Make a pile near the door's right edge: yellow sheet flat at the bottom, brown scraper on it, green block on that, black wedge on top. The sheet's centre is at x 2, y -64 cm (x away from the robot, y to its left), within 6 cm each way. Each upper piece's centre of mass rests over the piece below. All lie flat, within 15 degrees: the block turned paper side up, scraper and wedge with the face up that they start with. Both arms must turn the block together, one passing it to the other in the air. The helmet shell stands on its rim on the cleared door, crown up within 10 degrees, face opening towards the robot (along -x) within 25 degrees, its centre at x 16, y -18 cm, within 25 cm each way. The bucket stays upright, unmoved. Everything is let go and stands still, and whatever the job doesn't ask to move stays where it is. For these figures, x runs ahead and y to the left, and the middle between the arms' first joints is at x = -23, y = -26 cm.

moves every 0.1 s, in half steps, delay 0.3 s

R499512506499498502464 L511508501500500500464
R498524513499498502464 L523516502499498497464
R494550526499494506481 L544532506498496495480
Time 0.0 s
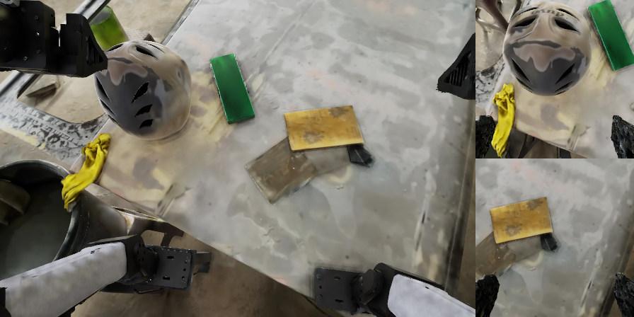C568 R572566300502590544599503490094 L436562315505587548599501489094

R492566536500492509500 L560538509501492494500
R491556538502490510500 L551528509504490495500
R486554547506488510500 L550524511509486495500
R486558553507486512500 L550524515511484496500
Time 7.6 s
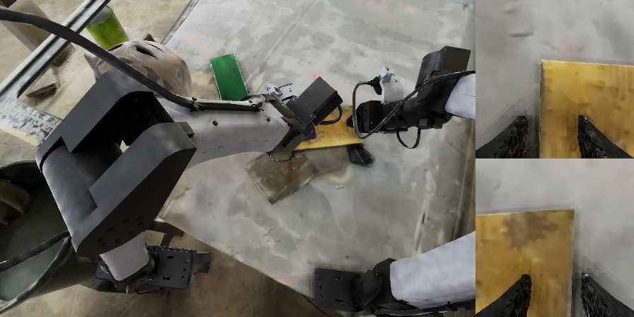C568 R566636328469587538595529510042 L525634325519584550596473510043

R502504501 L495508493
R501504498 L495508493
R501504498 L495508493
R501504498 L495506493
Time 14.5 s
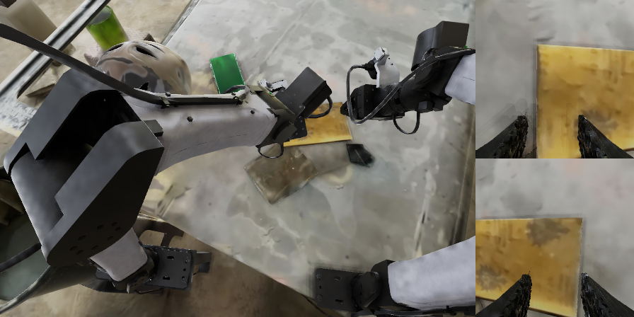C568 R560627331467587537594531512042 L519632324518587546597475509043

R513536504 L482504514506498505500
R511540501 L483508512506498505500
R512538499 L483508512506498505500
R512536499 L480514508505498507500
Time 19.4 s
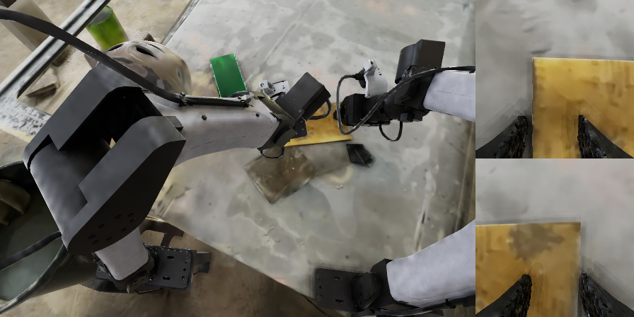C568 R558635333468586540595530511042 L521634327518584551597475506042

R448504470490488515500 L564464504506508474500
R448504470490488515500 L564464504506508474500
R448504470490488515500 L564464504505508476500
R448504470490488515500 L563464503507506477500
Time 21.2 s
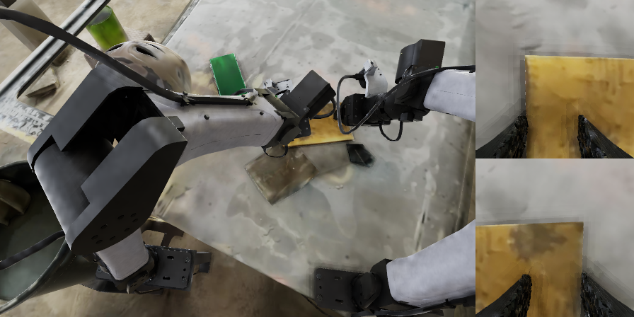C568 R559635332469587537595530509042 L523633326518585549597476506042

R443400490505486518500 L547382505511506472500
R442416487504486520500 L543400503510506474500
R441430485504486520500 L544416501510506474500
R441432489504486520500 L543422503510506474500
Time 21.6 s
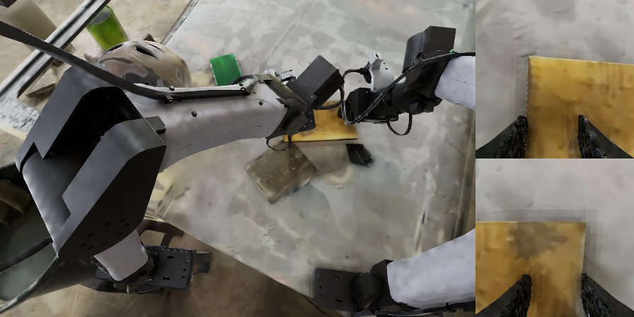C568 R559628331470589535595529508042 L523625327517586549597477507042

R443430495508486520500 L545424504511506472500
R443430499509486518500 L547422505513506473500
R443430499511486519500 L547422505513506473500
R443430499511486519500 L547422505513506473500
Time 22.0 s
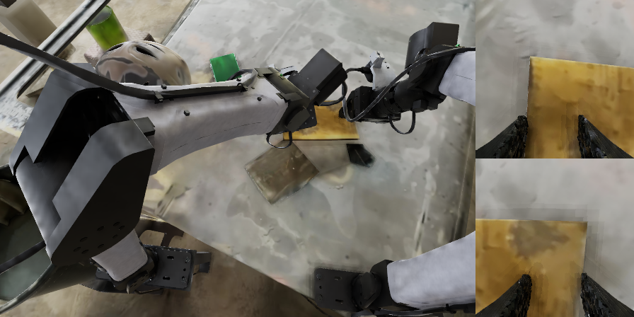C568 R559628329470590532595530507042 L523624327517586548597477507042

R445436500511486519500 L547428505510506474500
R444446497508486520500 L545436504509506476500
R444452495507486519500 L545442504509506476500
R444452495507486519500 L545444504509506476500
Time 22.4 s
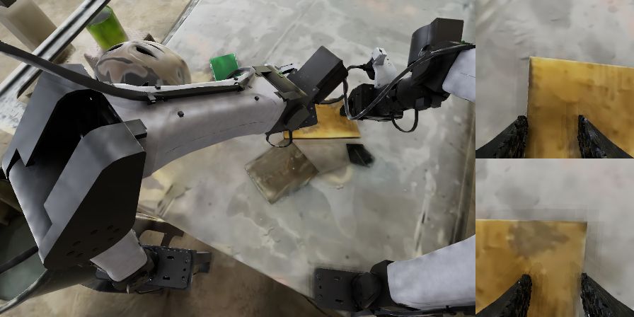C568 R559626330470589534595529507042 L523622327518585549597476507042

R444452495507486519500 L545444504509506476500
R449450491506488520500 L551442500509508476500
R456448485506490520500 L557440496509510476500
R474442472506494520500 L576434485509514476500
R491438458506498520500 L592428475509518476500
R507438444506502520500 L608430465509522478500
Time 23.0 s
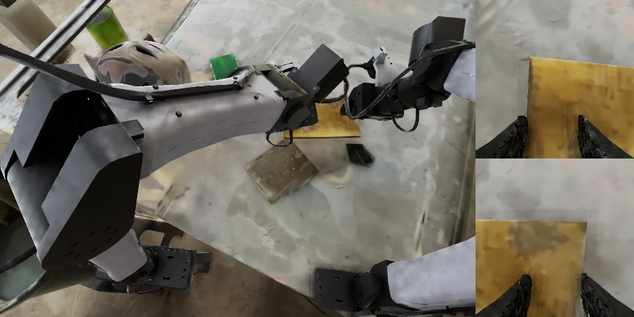C568 R559625330470589534595529507042 L523621327518585549597476507042

R510450429503504521500 L610440460506524478500
R493462432502500523500 L594456465504522482500
R491470431501498525500 L592476465502520487500
R493474432501498525500 L595494459500522491500
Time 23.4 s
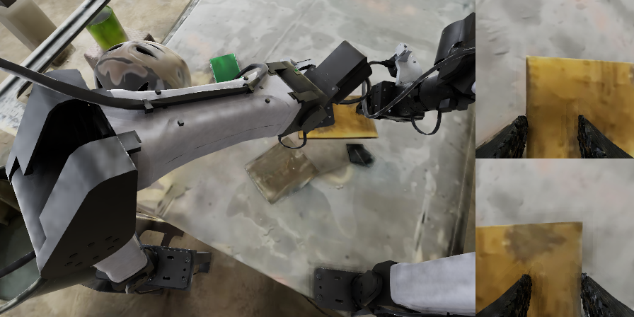C568 R570620325475589539596527499042 L534614322526583550596472498042

R492472434503498526500 L594500456497522492500
R494472435508498526500 L595504450497524492500
R493472437509498527500 L595506450499524493500
R488474441509498527500 L592506451499524493500
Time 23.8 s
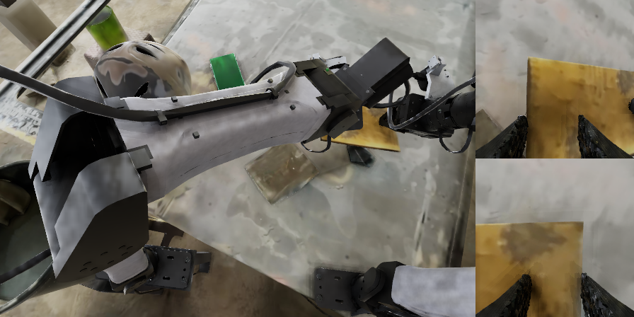C568 R580621316479590539596527488042 L545610317531582549595470490042

R490476442509500527500 L594510448498526495500
R490478442511500528500 L595510446497528496500
R488478447511500528500 L592510447497528496500
R488482447513500528500 L595516441497528496500
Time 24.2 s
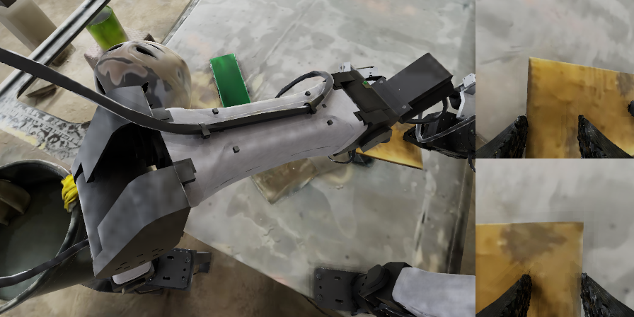C568 R590621306483590540594527479042 L555611311535582546594470483042

R488488447513500528500 L594522439497530496500
R481492451513498528500 L590524441496528498500
R480502455512498530500 L589534439498528499500
R478514458513500533500 L588542438497528501500
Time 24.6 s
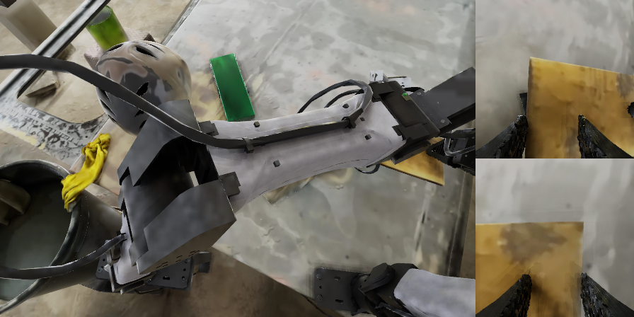C568 R601622297487589543591528470042 L567611306539581543592470474042

R466518468514498536500 L577544442497526501500
R465532472514498536500 L575554441496526503500
R469538481518498535500 L576560439496526503500
R467538491519498534500 L572562443497526501500
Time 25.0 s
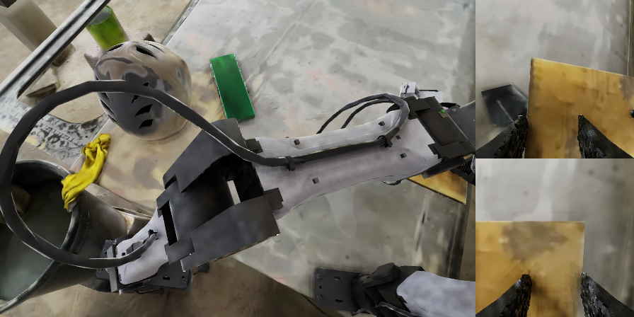C568 R610625287490589544588528462042 L577615300541582541590472466042

R461536497520496532500 L563566442497524501500
R450528512522492528500 L547566449496520498500
R446520521523492526500 L540560457495518496500
R441516525521492526500 L535558464495516496500
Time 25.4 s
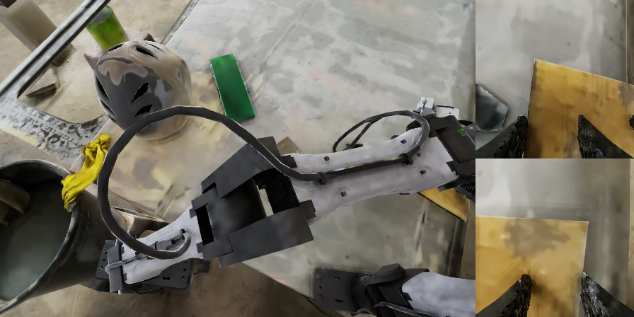C568 R615635280488589543584532457042 L585623297540583539588476460042

R443514526520492523500 L533562467496514494500
R451510523519492520500 L524564474497512496500
R459508520518492518500 L514560480498510499500
R473498518516494512500 L501554489499506506500
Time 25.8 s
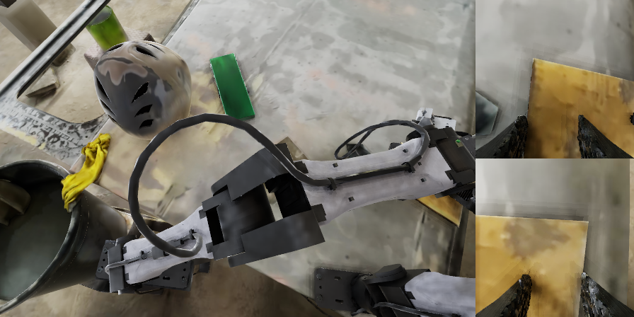C568 R616639280488589545585533458042 L585627296539584538588477459042

R484492515514496507500 L487550500501502512500
R494492513513496506500 L474546508502502514500
R505490509513496504500 L464542514504500520500
R510480507513496504500 L458530518504500520500
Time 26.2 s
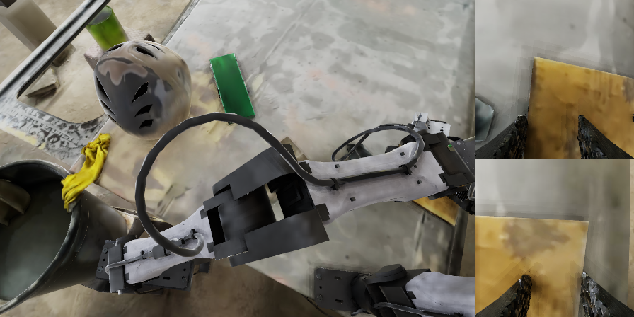C568 R616641280488588546585533459042 L585630296539584538588477459042

R515470505511496505500 L453516520505500522500
R516450503511496505500 L448498520505498522500
R512438503509496504500 L446478521505498522500
R501440503508494506500 L449464522506498520500
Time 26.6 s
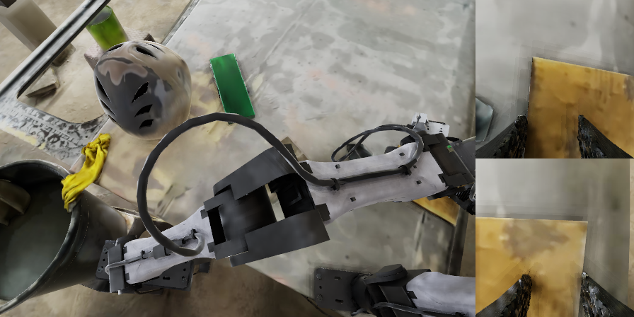C568 R617641281487587548585535460042 L585630296539584538588478458042

R493442501508494506500 L457450524507498517500
R492450503507496503500 L462456524506498514500
R494456504508496502500 L460468523506498514500
R497460505509496500500 L457482524506498516500
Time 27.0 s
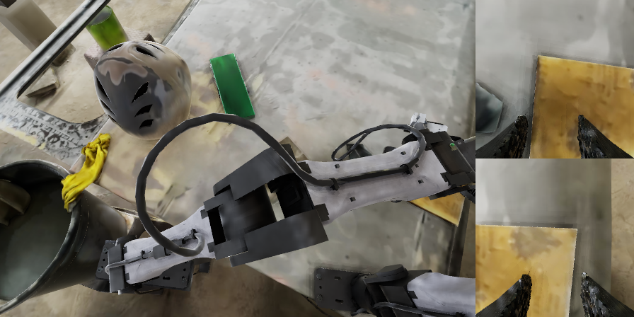C568 R620635280486586549584536460042 L583628295536586537589481458042

R501460507508496497500 L458484522506498514500
R505462509509498495500 L463482522507498512500
R503464508509498495500 L465482521507498512500
R503464508509498495500 L465482523507498512500
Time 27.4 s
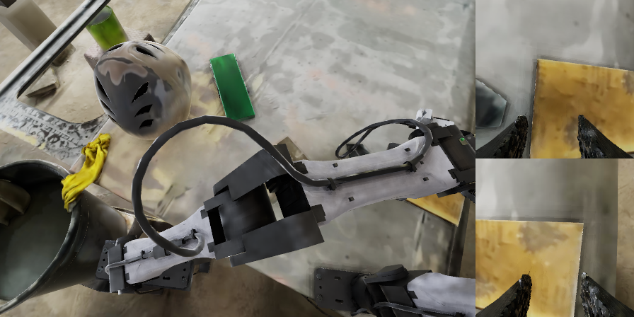C568 R619634280483586548584538461042 L583627295535586537589482458042

R505466507509498495500 L465482523507498512500
R505476504506498496500 L470480521506498510500
R501490503 L476480522506496505500
L483482521507496503500
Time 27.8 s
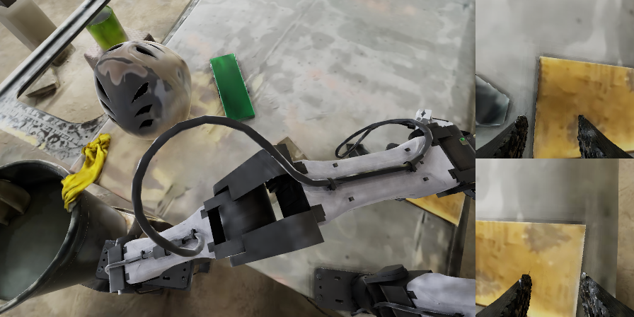C568 R619631281484585550584538462042 L581627295533587536589484457042

L489492514505496503500
L493504505
L498512499
L499512497
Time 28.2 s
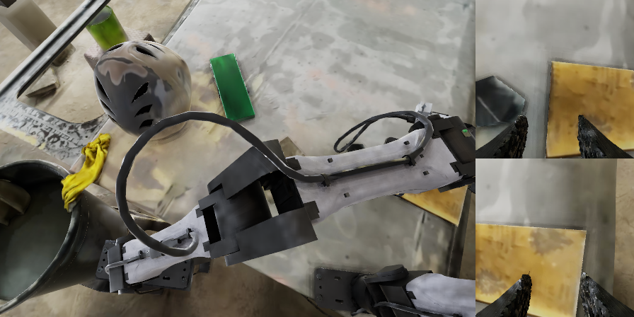C568 R619629281484584551585538463042 L579623298531586540590487458042

L502510496
L502510496
L502510496
L502510496
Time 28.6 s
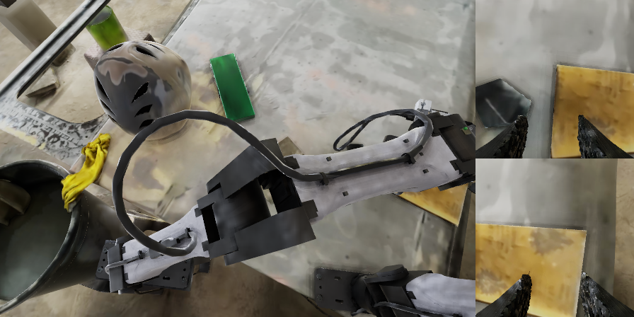C568 R619629281484584551585538463042 L578623298530586540590488458042

L502510496
L502510496
L502510496
L501510498
L501510498
L501508498
L501508498
L500508500
L489500499497500501540
L479492499499500502540
L455476496498500504534
L440442496500500500513
L453412502503500490507
R494500499500498500500 L454390509505498485500
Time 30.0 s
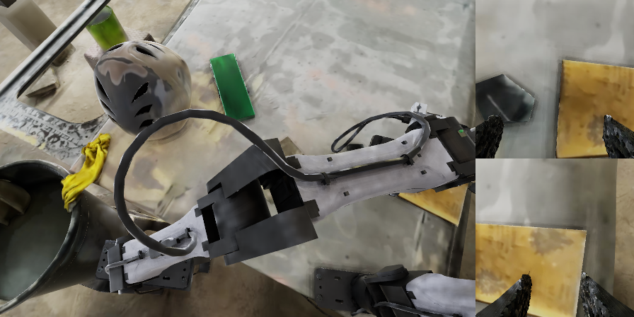C568 R619629281484584551585538463042 L574628297525589539591493458087

R489500499500496500500 L448396511504498487500
R485500499498494499500 L434412508503498493500
R485500499498494499500 L447432508503500495500
R471496500499488497540 L440436505
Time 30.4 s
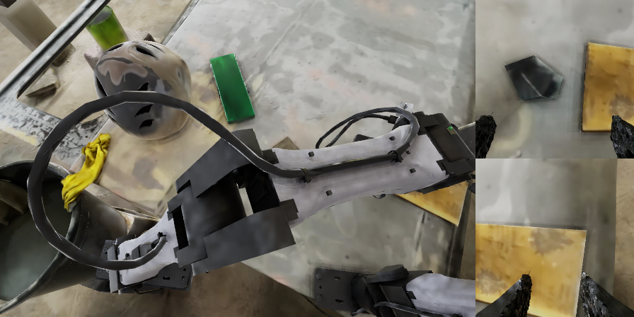C568 R619629281484584551585538463042 L565619296524589539591493459093

R458492500498482495540 L430436502501502498500
R447488499496478494527 L418434500
R456486499496482494507 L437436503
R449488495496478494500 L429438499501502498500
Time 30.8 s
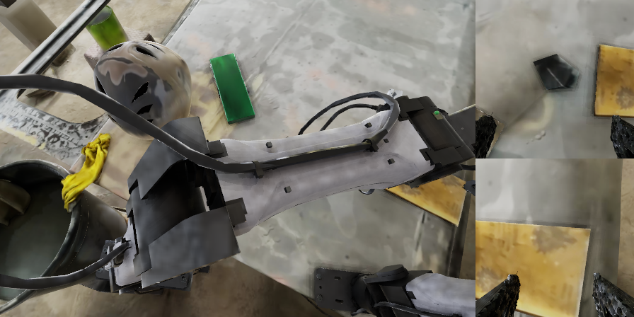C568 R617630281482584551586538466081 L556613296523589539592493460093

R436492494494474495500 L423446494
R422492491492468494500 L409450492498502504500
R437492492492474494500 L425454495
R438492490494474495500 L425452495499502502500
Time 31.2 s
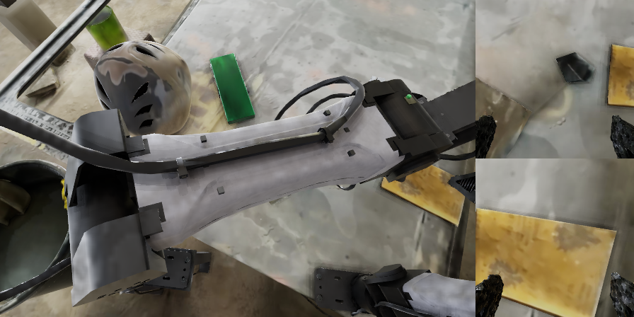C568 R610628282481585550590535475088 L546605297524588541592493461093

R435496488492472494500 L419458492
R421496489492468494500 L403462489497502505500
R435496488492472494500 L420464491
R437496488494474495500 L420462491
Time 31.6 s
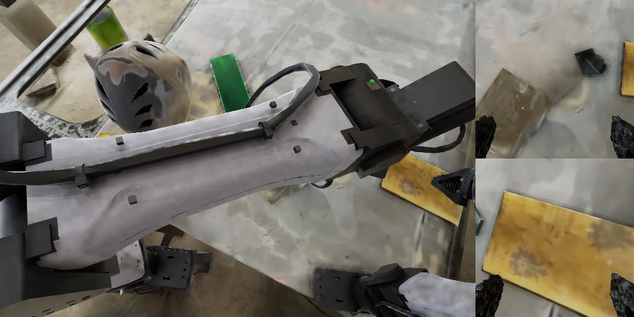C568 R601627283477586546594531488088 L535600297522588541592494462093

R435500487494472495500 L417466489496504503500
R424500488492470494500 L404468487495504506500
R437500488494474495500 L422470487494504504500
R440500487495476493500 L421470484495504502500
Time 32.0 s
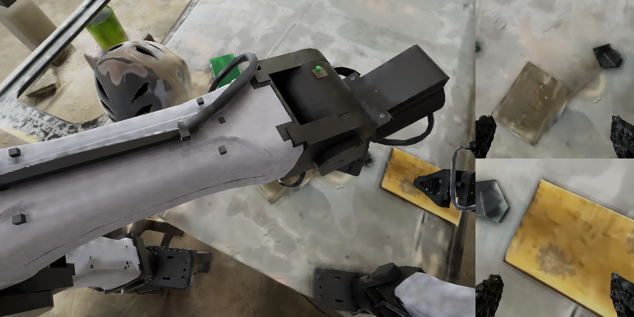C568 R591626284474587542596528502088 L524595297520588542593496463093

R438502486495474493500 L416476482494506504500
R426504487493470492500 L403474480494504504500
R443502488495476493500 L422476482495506502500
R444504487495478493500 L423476481495506502500
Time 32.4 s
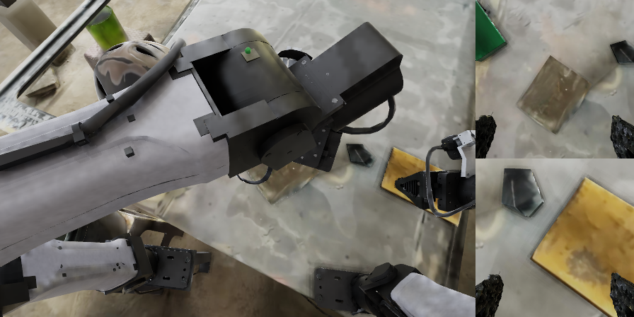C568 R581625285471588539596525515088 L512590297519589542593497464093

R443506486495476493500 L419478479494506504500
R431506487495472491500 L406478479493506505500
R447504490495480493500 L421480480494506504500
R452504490495482491500 L423480476494508504500
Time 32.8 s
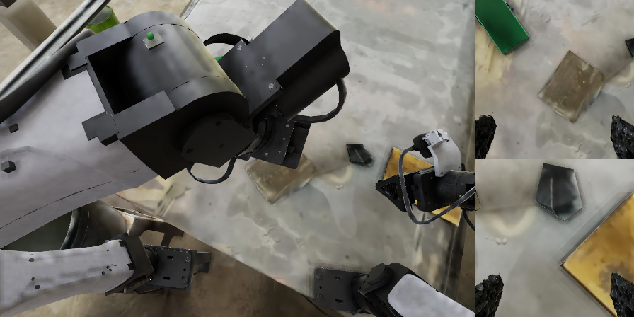C568 R571625285469588535593521530088 L500585297518589543594498465093

R449506491497482492500 L421482475491508505500
R437508492498478490500 L412480475491508505500
R455506496500484491500 L427482476492508503500
R453504502503482490500 L431478473495510502500
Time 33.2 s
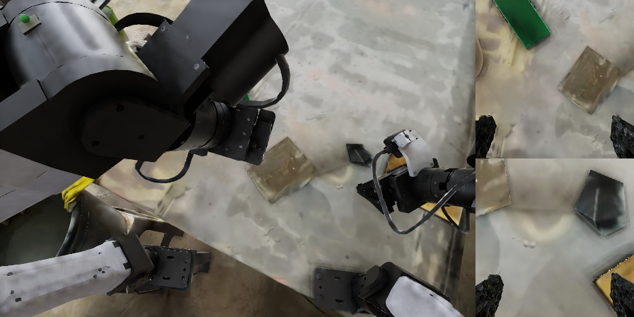C568 R561625285466589530587518545088 L488581297516589543594500466093

R444506506503478488500 L431474473496510500500
R441504507506478487500 L433472477496510500500
R437504507508476488500 L447470477497510496500
R437504512510478489500 L462470477497512496500
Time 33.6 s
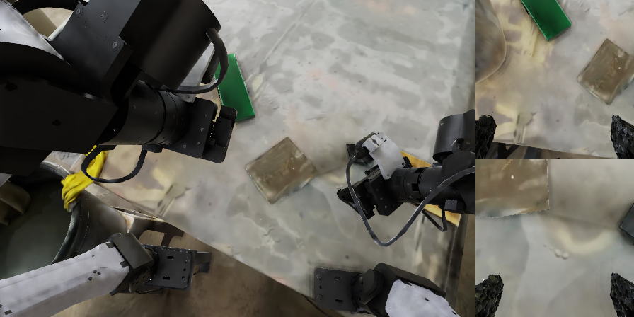C568 R550625284463590524579517558088 L475578296512590541595502468093

R442504514510480489500 L475474479498512495500
R439504517510478489500 L487476481499512493500
R436504518511478490500 L498480481502512492500
R439504520511480490500 L503480484502510492500
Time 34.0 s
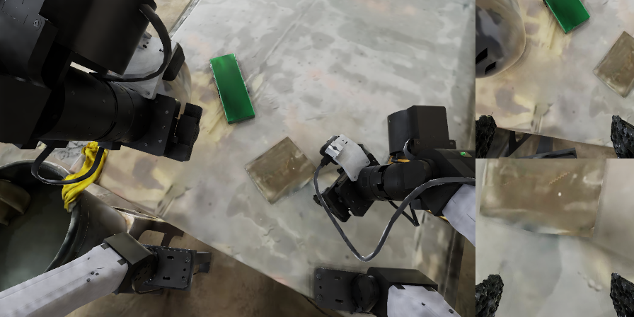C568 R536625284462590519566513574088 L466576296509591540595504469093

R446500525512482493500 L504482487502508492500
R454496531512488493500 L504482487502506492500
R457492535514488494500 L505482489503506490500
R460488536516490494500 L503484490502504492500
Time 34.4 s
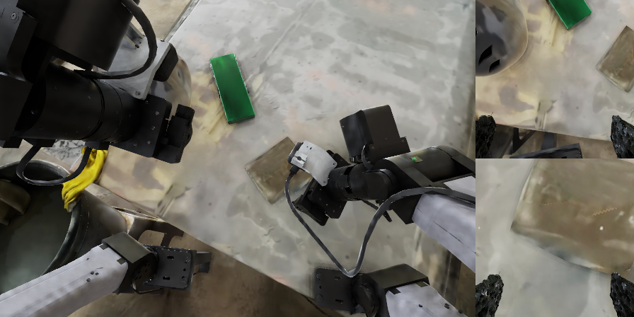C568 R525626282461591515554509584088 L465576295510592539594504466093

R471486537515494496500 L502490492503502495500
R476488535514498498500 L502496496
R479488534512498497500
R478488532512498497500
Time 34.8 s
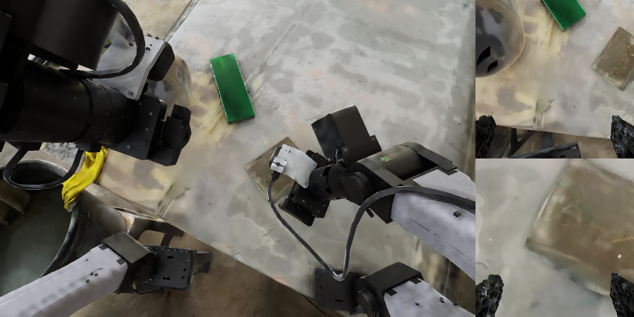C568 R519627282462591513545507589088 L466573294514591540593501464093

R478488532512498497500
R478488532512498499500
R483488532512500499500
R485488531512500499500
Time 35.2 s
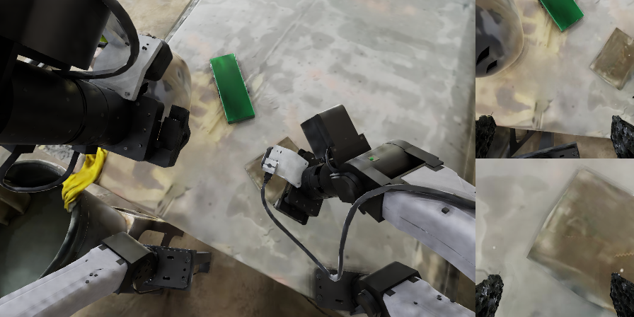C568 R516627283461591512542505591088 L466573293515591540593501464093

R487488532512502499500
R490488531510502498500
R492488530510504498500
R494488531510504498500
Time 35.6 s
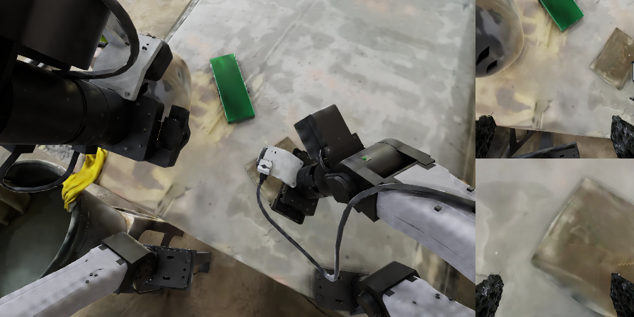C568 R514627283461591512540505592088 L466573293515591540593501464093

R495490529510504498500
R495490529510504498500
R495492524509504500500
R498494514506502501500
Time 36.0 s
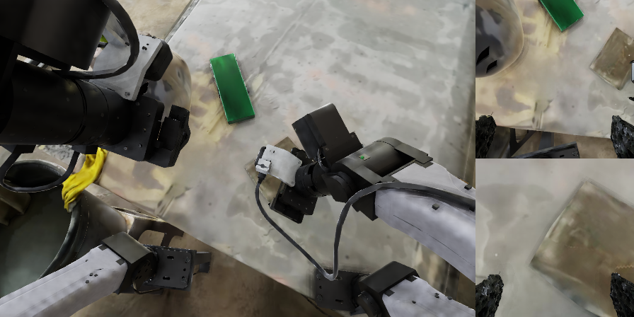C568 R514626284461591513540504592088 L466573293515591540593501464093

R498498508
hold
hold
hold
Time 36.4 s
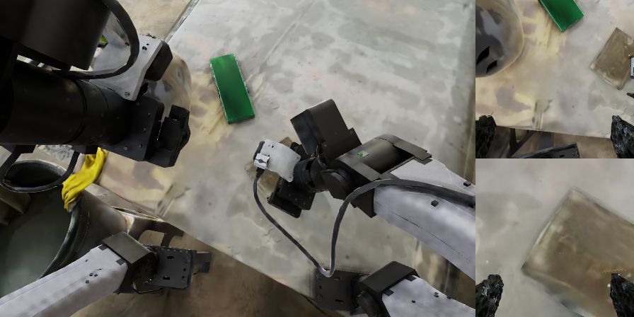C568 R513625287462591517541500591088 L466573293515591540593501464093

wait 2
R498506499
R496510498
R494524499
R490536497501498498500
R492546494
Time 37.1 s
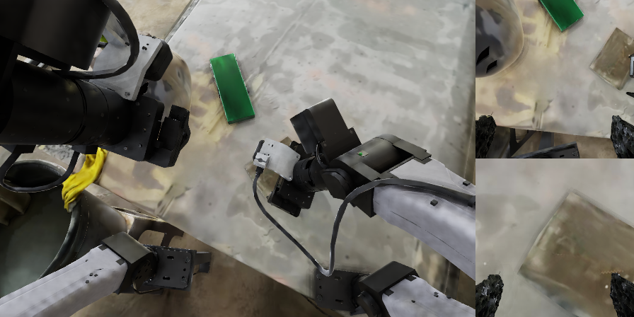C568 R513626288461591518541500591088 L466573293515591540593501464093

R496550489
R501548489
R503536490
R505532489
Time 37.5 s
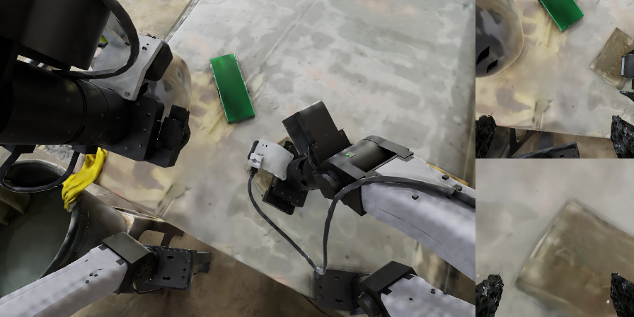C568 R510629288461590518540499592088 L466573293515591540593501464093

R507532486
R509536482495500496500
R510534480494500495500
R511532481494500495500
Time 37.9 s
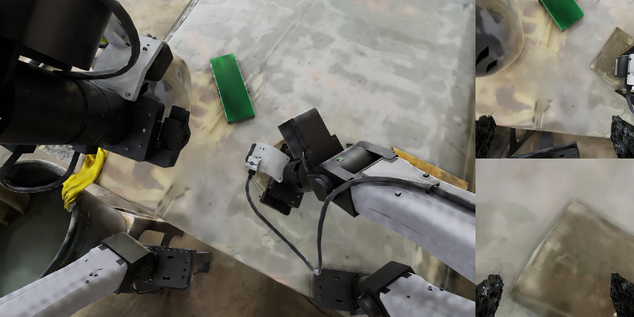C568 R510632289461590519540498592088 L466574293514591540593501464093

R514530480494500495500
R515528478494500495500
R515528478494500495500
R514524480494500495500
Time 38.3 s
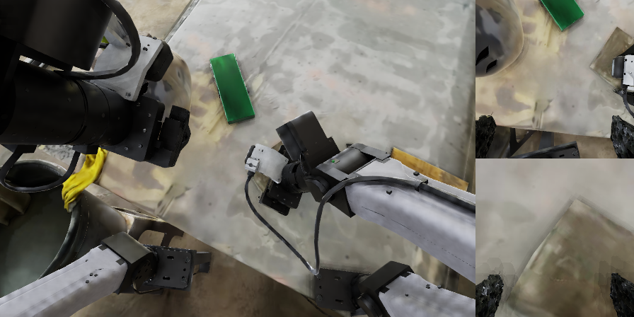C568 R509634289461590519540498592088 L466574293514591540593501464093

R514524480494500495500
R514522480494500495500
R512520479495500497500
R510518483495500497500
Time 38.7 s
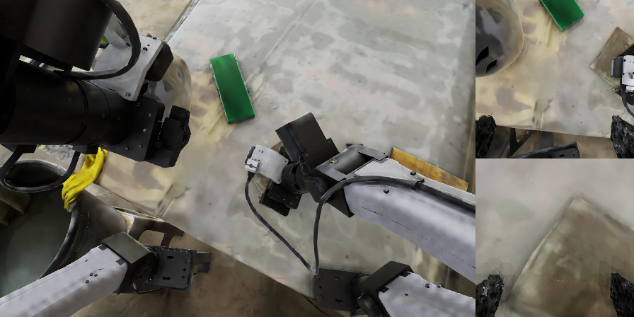C568 R510635289462591518540498592088 L466574293514591540593501464093

R508510488
R508508488
R508508488
R508508488
